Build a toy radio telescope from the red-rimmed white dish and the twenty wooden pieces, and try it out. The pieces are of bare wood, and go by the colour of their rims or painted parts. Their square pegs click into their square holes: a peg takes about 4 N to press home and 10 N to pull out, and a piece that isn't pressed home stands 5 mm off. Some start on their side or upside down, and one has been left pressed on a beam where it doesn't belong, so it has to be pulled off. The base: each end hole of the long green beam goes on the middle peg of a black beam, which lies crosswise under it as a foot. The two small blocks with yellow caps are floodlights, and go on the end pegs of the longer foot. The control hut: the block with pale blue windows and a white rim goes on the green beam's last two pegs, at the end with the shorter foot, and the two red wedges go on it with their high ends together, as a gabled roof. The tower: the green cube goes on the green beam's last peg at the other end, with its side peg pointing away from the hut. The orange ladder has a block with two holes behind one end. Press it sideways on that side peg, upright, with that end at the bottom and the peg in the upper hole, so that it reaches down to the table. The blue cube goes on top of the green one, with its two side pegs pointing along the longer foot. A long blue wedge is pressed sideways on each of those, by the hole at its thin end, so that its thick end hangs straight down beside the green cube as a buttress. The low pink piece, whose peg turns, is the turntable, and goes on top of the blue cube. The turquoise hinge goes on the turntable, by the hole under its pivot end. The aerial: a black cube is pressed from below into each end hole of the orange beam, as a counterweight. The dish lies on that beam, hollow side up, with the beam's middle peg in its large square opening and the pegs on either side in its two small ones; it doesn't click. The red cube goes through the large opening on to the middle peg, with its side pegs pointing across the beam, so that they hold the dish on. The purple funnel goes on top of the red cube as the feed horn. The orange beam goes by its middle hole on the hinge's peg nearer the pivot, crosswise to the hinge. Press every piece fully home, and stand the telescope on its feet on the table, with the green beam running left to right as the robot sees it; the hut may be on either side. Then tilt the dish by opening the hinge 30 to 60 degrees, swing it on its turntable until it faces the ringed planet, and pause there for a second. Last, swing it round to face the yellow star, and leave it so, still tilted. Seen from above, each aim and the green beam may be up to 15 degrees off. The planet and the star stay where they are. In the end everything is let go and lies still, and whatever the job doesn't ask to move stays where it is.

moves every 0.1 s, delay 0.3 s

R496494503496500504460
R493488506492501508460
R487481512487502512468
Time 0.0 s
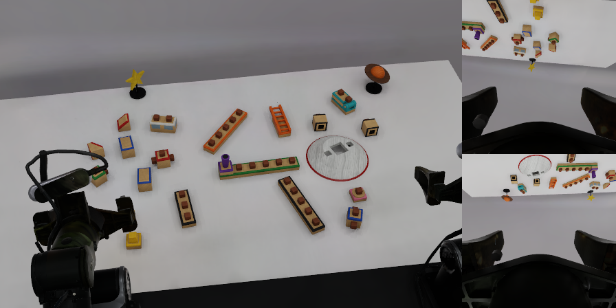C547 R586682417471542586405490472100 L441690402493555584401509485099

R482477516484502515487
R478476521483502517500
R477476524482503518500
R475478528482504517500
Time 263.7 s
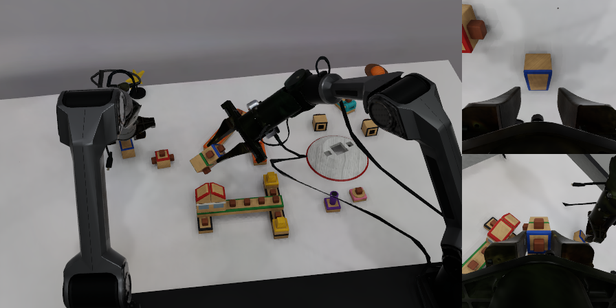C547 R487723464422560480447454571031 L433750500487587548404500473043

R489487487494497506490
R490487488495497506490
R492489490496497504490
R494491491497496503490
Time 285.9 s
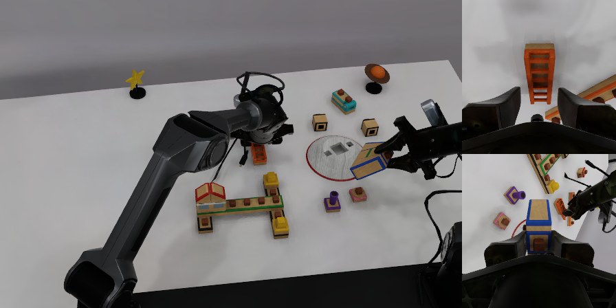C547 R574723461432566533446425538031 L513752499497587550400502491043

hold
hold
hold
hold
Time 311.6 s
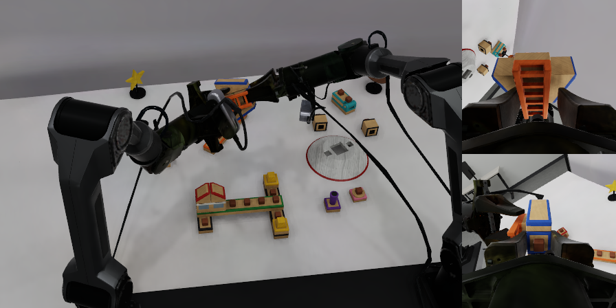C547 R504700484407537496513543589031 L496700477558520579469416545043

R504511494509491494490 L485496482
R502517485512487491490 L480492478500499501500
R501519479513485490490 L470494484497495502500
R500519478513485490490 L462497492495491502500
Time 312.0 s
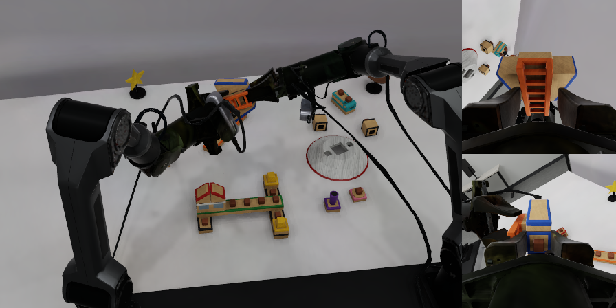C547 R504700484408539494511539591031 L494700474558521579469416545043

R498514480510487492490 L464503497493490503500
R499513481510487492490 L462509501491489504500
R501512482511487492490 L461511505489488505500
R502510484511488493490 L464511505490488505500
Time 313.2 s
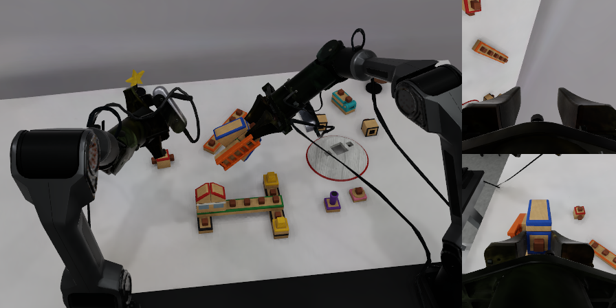C547 R504713468427565477475507597031 L458703474524543587461422549043

R510513484514481491490 L473502507495491503500
R510513484515480491490 L485501504497495502500
R511511485515480491490 L494501502498498501500
R511511486515480491490 L496501502
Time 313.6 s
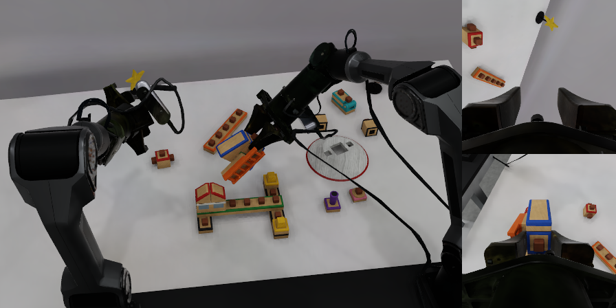C547 R506717463437573473459498591031 L446704475511550586458424550043

R513511488514480491490 L497500502
R513511489514479492490 L497500502
R514510491514479492490 L498500501
R514509492514479492490
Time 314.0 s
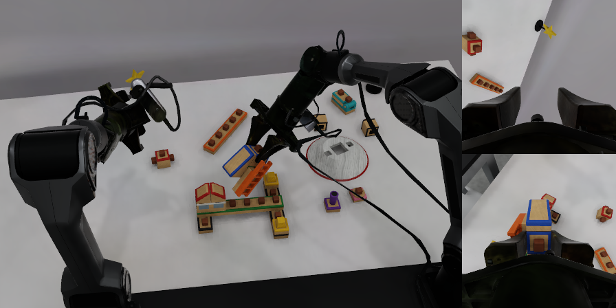C547 R508721458450582473440489579031 L446704476510551586458424550043

R514508493514479491490
R514508494514479491490
R515507496514478491490
R515506498513478491490
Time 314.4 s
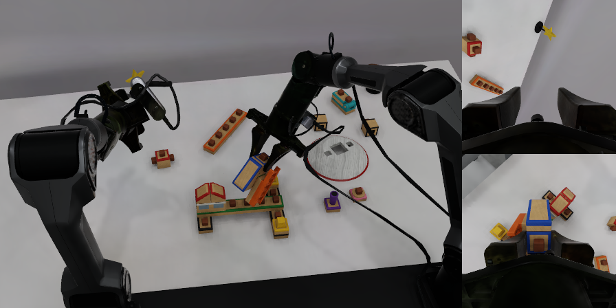C547 R512724456463589475423485562031 L445704476509552585458425550043

R515504499513478491490
R514503500513478492490
R513501502514478492490
R513501503514478492490
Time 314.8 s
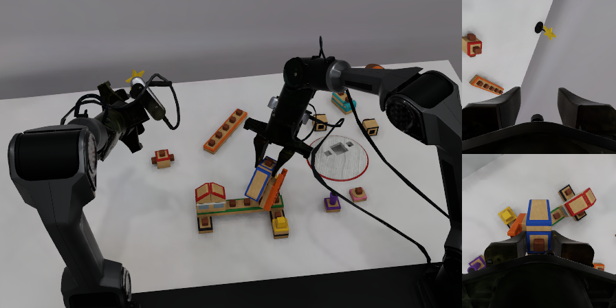C547 R515726454477595480409486540031 L445704476509552585458425550043

R512501504514478491490
R512500505513478491490
R511502507513478491490
R510505508513478491490
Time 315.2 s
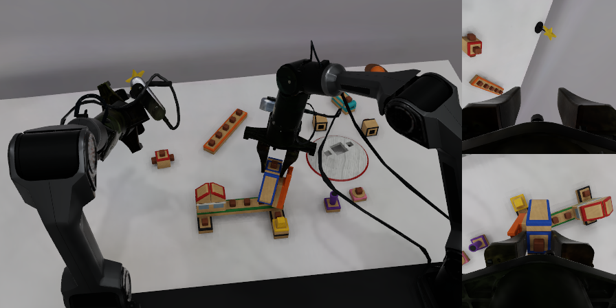C547 R518726453488599488402490516031 L445704476509552585458425550043

R507510506510484494490
R504514505507490497490
R501515505504495499490
R500514506503497500490
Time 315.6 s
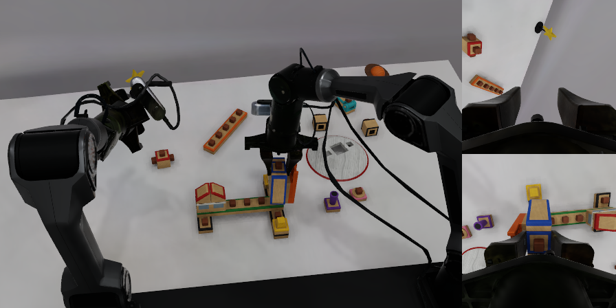C547 R521728454500600497400499493031 L445704476509552585458425550043

R500514505503498500490
R501514505503498500490
R500513505503498500490
R500513505503498499490
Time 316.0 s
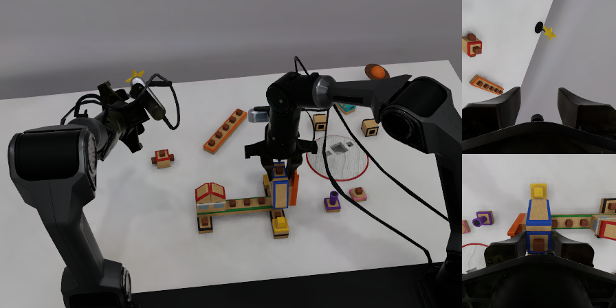C547 R521731454500600498400500490031 L445704476509552585458425550043

R500511504503498499490
R501509504502498500490
R501506504
R501505504
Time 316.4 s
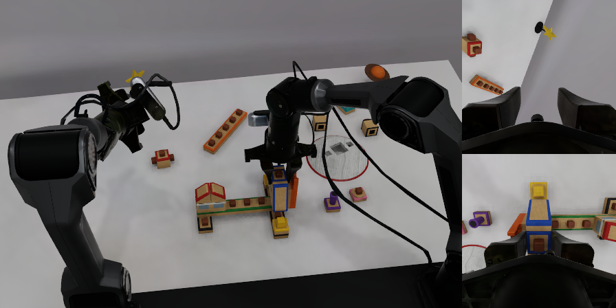C547 R521734454500600499400500490031 L445704476509552585458425550043

R500504503
R500505503
R500504503
R501503502
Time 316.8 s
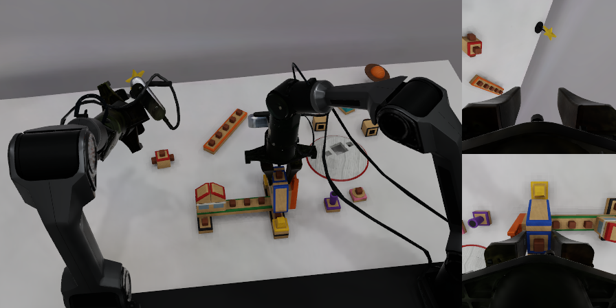C547 R521735454500600499401500489031 L445704476509552585458425550043

hold
hold
hold
hold
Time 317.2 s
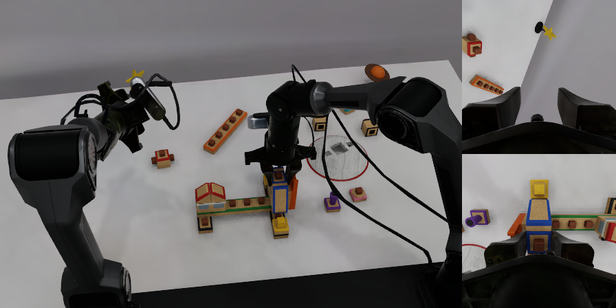C547 R521736455500600500401500489031 L445704476509552585458425550043

hold
R499501500
R499503500501501500490
R499503500
R499503500
R500503500
R500503500
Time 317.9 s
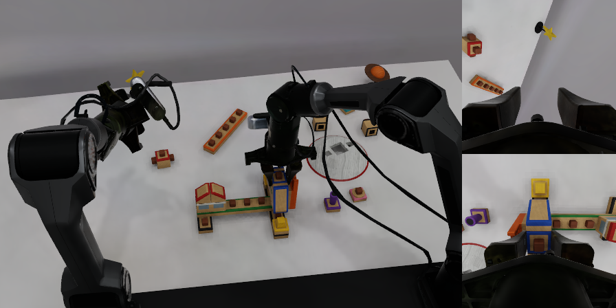C547 R521736455500600501401500488031 L445704476509552585458425550043

R500503499
R500503499
R500503499
R501503499
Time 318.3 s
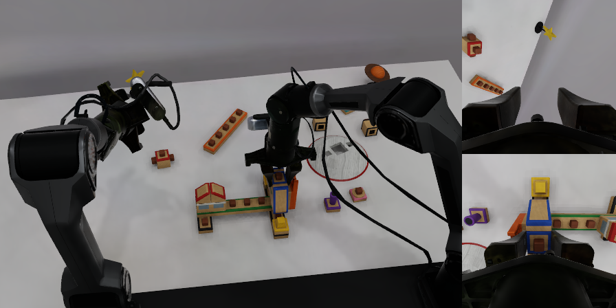C547 R521737455500600502401500488031 L445704476509552585458425550043

R501503499
R500503499
R501503499
R501503499
R500503499
R500503499
R500503499
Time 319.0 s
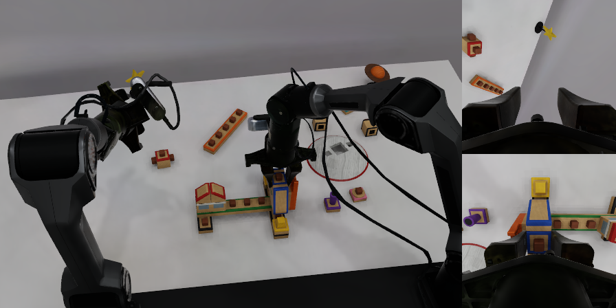C547 R521737455500600502401500488031 L445704476509552585458425550043

R500503500
R500503500
R500502499
R500502499
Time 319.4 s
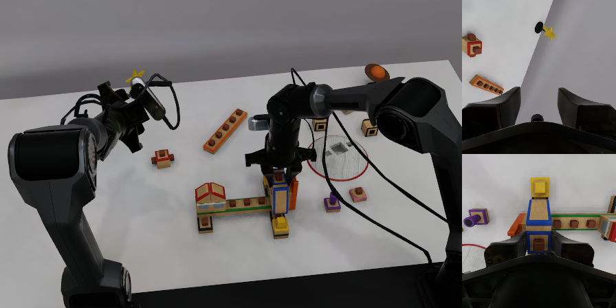C547 R521737455500600502401500489031 L445704476509552585458425550043

R500502499
R500502500
R500497499
R499491499
R499494499
R499496499
R499497499
R499497499
R499497499
R499498499
R499499499
hold
R499500499
R499501499
R500502499
R500503499
R500503499
R500502499
R500503499
R500503499
R500502499
R500502499
R500502499
R500502499
R500502499
R500502499
R500502499
hold
R501495500
R501495501
R501495500
R500498501
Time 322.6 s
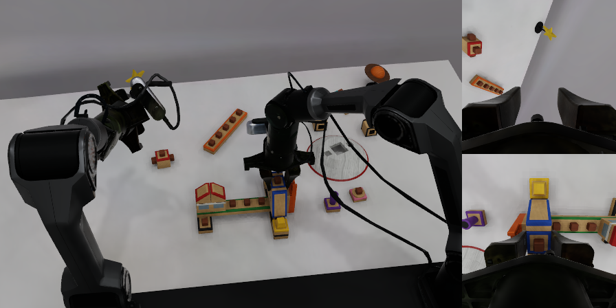C547 R521739454500600502401500488031 L445704476509552585458425550043

R499500501
R503511498498500498490
R507522494496500495490
R510526492495498494490
R512528491495497493490
R512527491494501493490
R512526490494504494490
R508518494496502496490
R504509498499500498490
R502502500500499499490
R499495502501499500490
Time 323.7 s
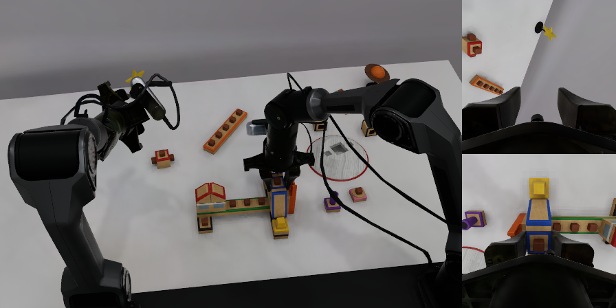C547 R521740454500600501401500489031 L445704476509552585458425550043

R499496501
R499497501
R499497502
R499497502
R499497502
R499497502
R499497502
R499497502
R499497502
R499497502
R499498502
R499498502
R499498502
R499498501
R499498501
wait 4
R499499500500500501514
R499500500500500501514
R499500500500501501512
hold
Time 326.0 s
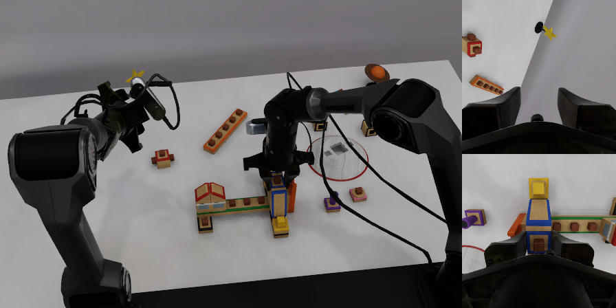C547 R521739455500600502401501488032 L445704476509552585458425550043

R501502498
R501502498
R501502498
R501496498
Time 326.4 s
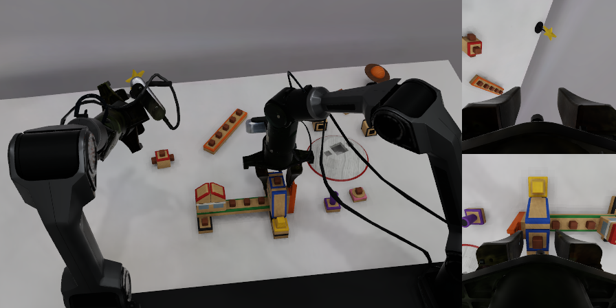C547 R520739455500600503401500488044 L445704476509552585458425550043

R501490498
R502479499
R502470500
R516470503501499500500
R529475506503498500500
R532484506
R538498507502498499500
